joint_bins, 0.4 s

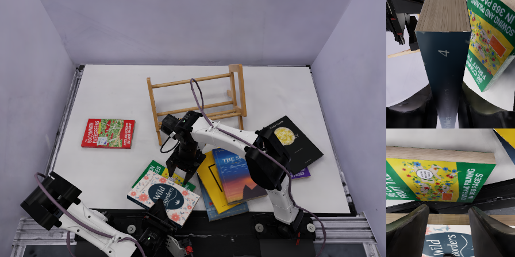R joints 54 120 97 -69 -14 83, 164 54 81, -21 12 -97, -48 -88 0, 52. L joints -123 79 39 -59 -65 -10, 54 110 118, 81 -43 -41, -36 19 -91, 19. Camera -157 14 953, 51 -1 -86, -1 -100 0

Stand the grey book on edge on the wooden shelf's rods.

118 113 111 133 135 120 144 130 118 137 102 128 101 0
